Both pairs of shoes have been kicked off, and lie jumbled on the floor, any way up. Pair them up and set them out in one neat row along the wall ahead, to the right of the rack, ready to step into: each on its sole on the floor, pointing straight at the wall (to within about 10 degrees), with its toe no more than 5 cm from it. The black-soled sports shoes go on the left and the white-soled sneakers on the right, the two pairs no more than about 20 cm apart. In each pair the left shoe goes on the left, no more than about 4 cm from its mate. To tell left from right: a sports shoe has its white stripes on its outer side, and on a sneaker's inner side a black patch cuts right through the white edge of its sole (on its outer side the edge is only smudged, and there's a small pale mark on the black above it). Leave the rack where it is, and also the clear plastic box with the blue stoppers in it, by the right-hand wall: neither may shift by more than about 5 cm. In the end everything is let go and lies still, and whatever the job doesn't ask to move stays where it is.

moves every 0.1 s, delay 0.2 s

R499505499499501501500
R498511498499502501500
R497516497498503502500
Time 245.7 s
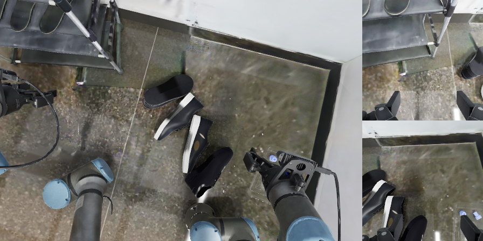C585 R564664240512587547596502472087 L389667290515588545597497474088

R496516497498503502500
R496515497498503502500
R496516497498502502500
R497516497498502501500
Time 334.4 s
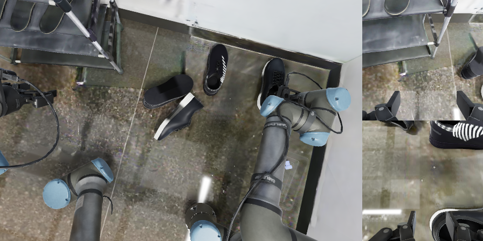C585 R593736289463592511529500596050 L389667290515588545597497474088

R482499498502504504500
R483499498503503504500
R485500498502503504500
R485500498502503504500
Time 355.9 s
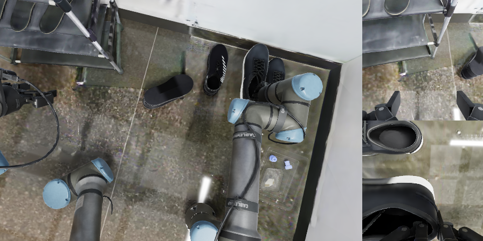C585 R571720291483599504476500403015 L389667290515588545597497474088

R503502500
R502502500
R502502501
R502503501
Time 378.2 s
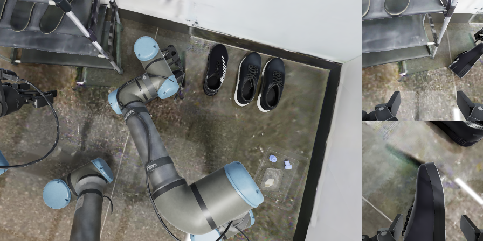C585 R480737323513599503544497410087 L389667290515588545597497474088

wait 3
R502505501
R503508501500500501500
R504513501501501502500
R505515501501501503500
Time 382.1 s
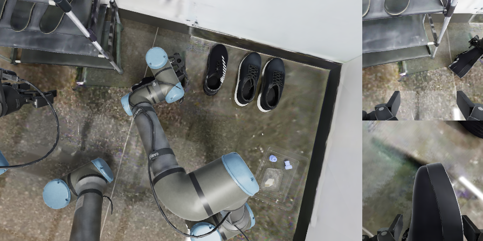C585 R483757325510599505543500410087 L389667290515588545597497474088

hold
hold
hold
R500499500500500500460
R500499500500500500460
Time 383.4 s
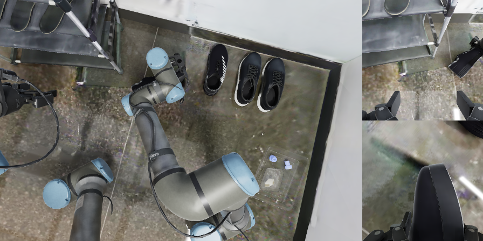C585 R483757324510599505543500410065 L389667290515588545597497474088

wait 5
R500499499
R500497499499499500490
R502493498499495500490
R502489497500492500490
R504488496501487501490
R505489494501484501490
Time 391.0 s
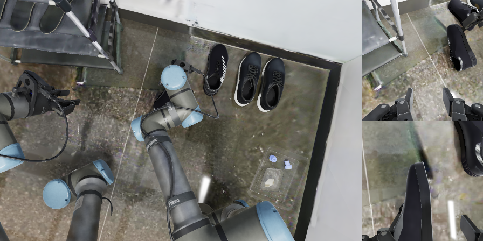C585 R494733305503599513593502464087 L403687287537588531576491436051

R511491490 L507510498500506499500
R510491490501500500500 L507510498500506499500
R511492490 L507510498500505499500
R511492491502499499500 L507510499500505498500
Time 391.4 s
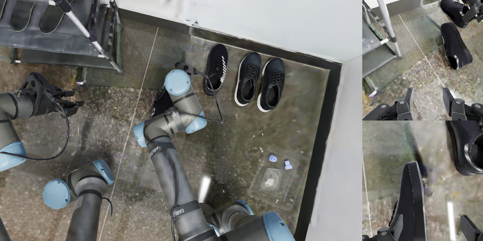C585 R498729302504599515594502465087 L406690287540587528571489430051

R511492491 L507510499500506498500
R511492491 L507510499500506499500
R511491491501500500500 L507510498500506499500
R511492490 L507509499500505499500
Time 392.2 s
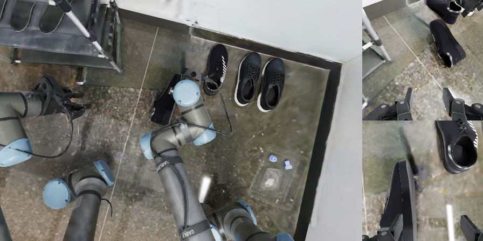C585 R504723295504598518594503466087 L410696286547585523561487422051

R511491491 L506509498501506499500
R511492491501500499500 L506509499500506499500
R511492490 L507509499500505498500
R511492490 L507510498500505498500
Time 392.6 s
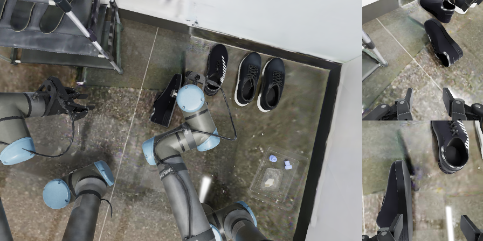C585 R508719292505598520594502466087 L413699285549585520555488418051

R509493492501500500500 L506508499500504498500
R509493492 L505508499501505498500
R510493492502500499500 L506508499501505498500
R511492491 L507510498501505498500
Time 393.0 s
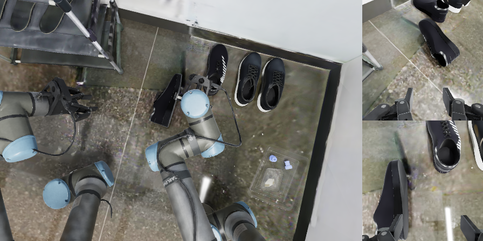C585 R511716289505597522594502466087 L415702285552583517550487414051

R511492490 L507509499500505498500
R510492490501500500500 L507510498501505498500
R511492490 L507509498501506498500
R511492491502500499500 L507510498501506498500
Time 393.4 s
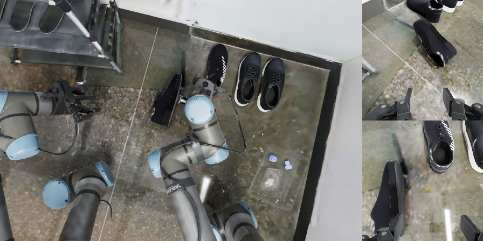C585 R515713286506597523594502467087 L417705285556582515544486411051

R509493492 L505507499500505499500
R509493492 L505508499500504499500
R509493492501499500500 L506508499501504498500
R511492491 L507510499501505498500
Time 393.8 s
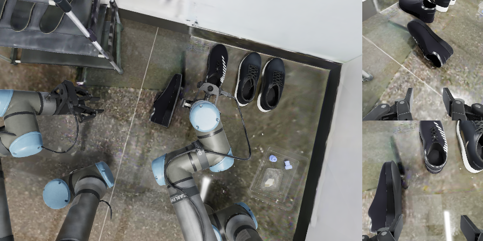C585 R518709283507596526594502467087 L419708284558581512538486408051

R510492490 L507509498501505498500
R510492490501500499500 L506509498501505498500
R510492490 L507509498501505497500
R511492491 L507509499501505498500
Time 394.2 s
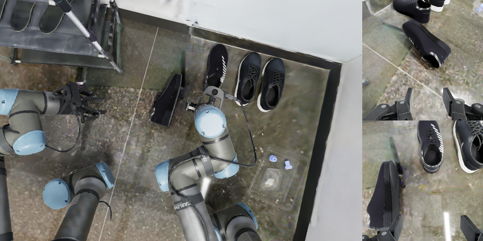C585 R521706280506596527595503468087 L422712284560579509532487406051

R509494492501500500500 L506508499501505498500
R509494492 L505508499501505498500
R509493491502500499500 L506508498501505498500
R511492491 L506509498501505498500
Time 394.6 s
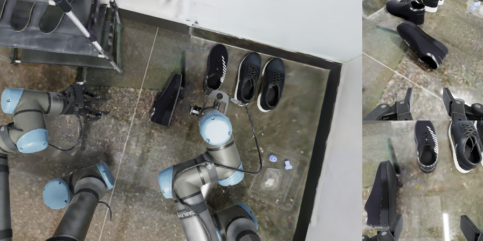C585 R525703277507596528595503468087 L424714283563577507525487404051

R511492491 L507509498502505498500
R511492491501500500500 L507510499501505497500
R510491491 L507509498501505497500
R510491490502500499500 L506509498501505497500
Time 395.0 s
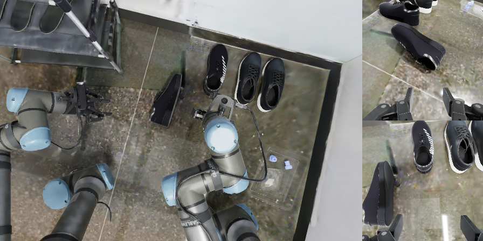C585 R528699274508595530595502468087 L426718283565576504519489403051

R508494492 L505508498501504498500
R509493492 L506508499501504498500
R509494492500499500500 L506508499501504498500
R511491491501500500500 L507509498502505497500
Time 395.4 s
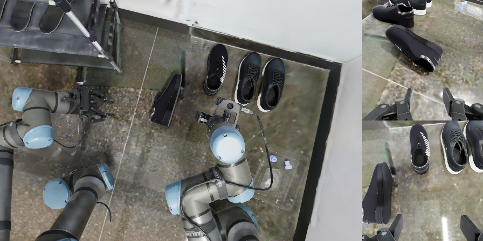C585 R531696271508594532595502468087 L428721282568573501513489401051

R510491491502500499500 L507509498502505497500
R510492490 L507509498502505497500
R510492490 L507509499501505498500
R510492491501500500500 L506509499501505498500
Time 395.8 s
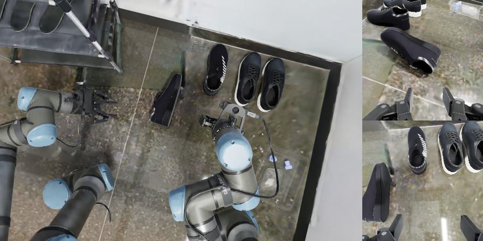C585 R535692267509594534595502469087 L430724282570571499507491401051

R509492493 L506508499501504498500
R509493492 L506507499502503498500
R509493492501499499500 L507508498501504497500
R510491491 L507509498501505497500
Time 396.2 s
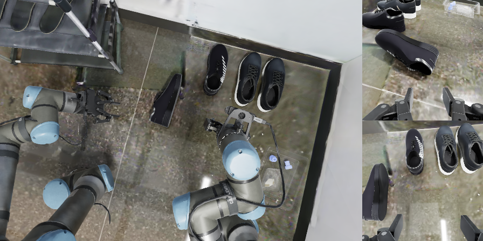C585 R538689264509593535595503469087 L432727281572569496501493400051

R510491491 L507509498501505497500
R511492490501500500500 L507508498502504497500
R510491491 L507508498502504497500
R510492491502500499500 L507508498502505497500
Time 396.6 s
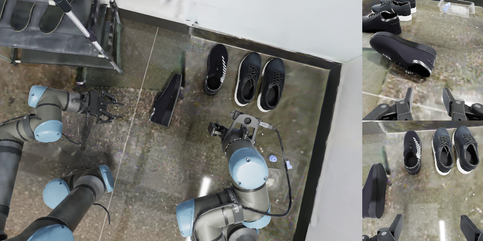C585 R541686261509593536595502470087 L435729281574567493495495400051

R508494493 L506507498501504498500
R509493493 L506507498501504498500
R509493492501500500500 L507506498501504497500
R510491491 L508507498502505497500
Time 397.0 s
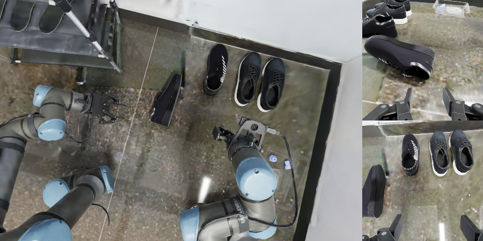C585 R545683258510592538595502470087 L437732280576565490490497401051

R510491490 L508507498502504497500
R510492491501500499500 L508507498502504497500
R510491491 L509507498502504497500
R510491491 L509507498502504497500
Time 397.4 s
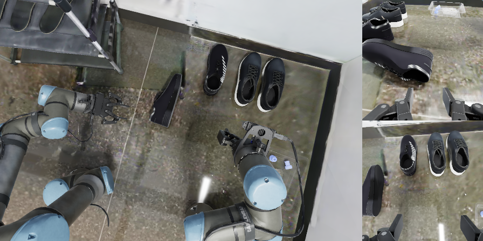C585 R548680255510591540595502470087 L440734280577562488485500401051

R509493492501500499500 L507506498501504497500
R508492492 L506504498501503497500
R509492492 L506503498501503498500
R511492491501500500500 L506503499501503498500
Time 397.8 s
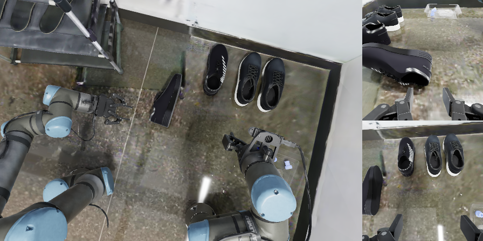C585 R551676252511590541596502471087 L443737279579560485480502402051

R510491491 L506504498501503498500
R510491491502500499500 L506503499501503498500
R509492492 L506503499502502498500
R510492492 L506504498501502498500
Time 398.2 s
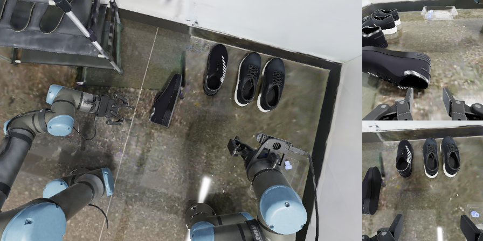C585 R555673249511590543596502471087 L445738278580558483476504403051

R508494493 L505503499501502498500
R507494494501500500500 L504503499
R506495495 L503501500
R506495495 L502501500501501499500
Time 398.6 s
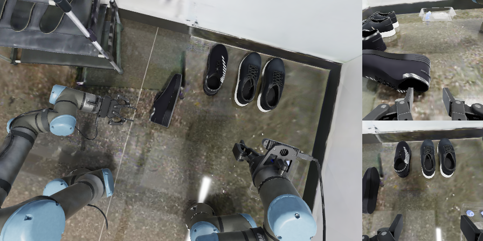C585 R558670246512589544596501471087 L447739278581556482474506404051

R505495495501500500500 L502501500
R505496495 L502501500
R505496496 L502501499
R504497497 L502501499500501499500
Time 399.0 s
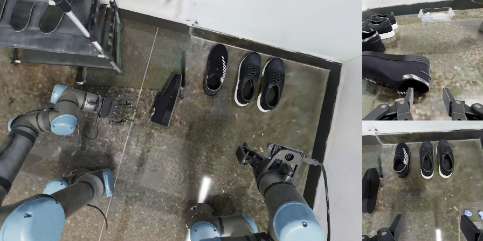C585 R560668244512588545596502471087 L447739278581556481473507404051

R504497497
R503498497500500499500
R503498497 L501500500
R503498498
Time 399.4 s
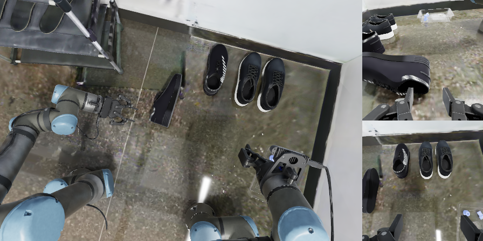C585 R561666243512588545596502471087 L448740278581555481472508404051

R503498499
R503499499 L501500500
R502499499501500500500
R502500498
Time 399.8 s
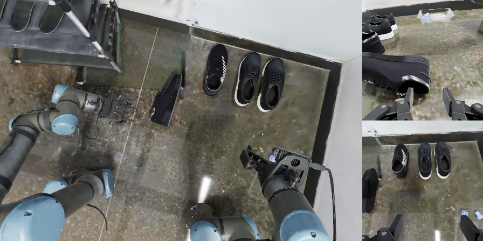C585 R562665242513588546596501472087 L448740278581555481472508404051

R502500498
R502500499
R502500499
R502499499
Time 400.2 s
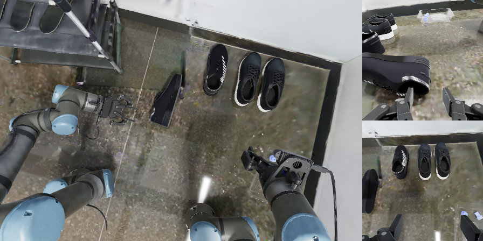C585 R563665241512587547596501472087 L448740278581555481472508404051

R502499498
R502499499
R502499499
R502499499
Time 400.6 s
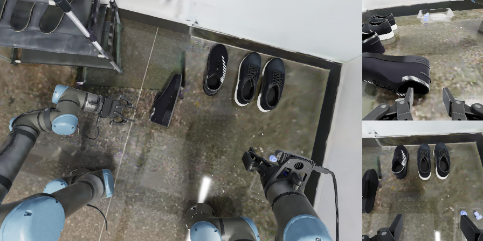C585 R563664241513588547596501472087 L448740278581555481472508404051

R502499499
hold
hold
hold
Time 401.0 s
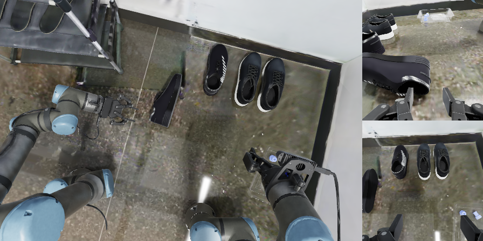C585 R564664240513587547596501472087 L448740278581555481472508404051

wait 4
L502505499
L505509499501501500500
L507513497
L508514497
L508515497
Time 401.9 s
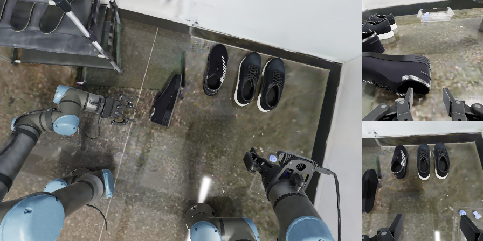C585 R564664240513588547596501472087 L449742278581555481471508405051

L508515497
L506511497500500501500
L506511497
L507512497
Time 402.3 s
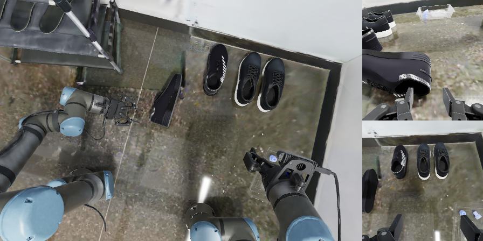C585 R564664240513588547596501472087 L452747277581555481471509405051

L508515497
L508514497
L507512497
L508511496
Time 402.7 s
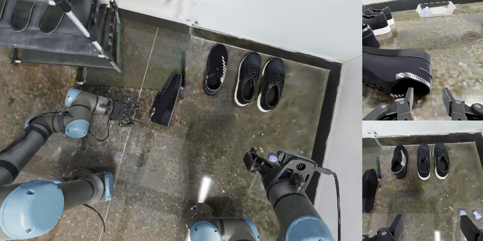C585 R564664240513588547596501472087 L455751276581556481471509405051

L508511496
L509511496500500501500
L508510497
L507508497
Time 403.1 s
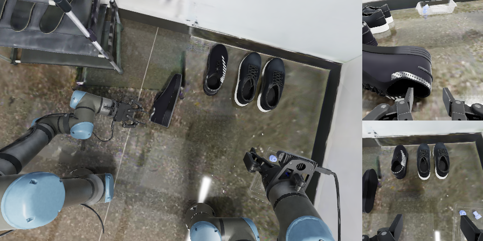C585 R564664240513588547596501472087 L458755276580556481471509405051

L506507497
L506505497
L506505497
L506505497
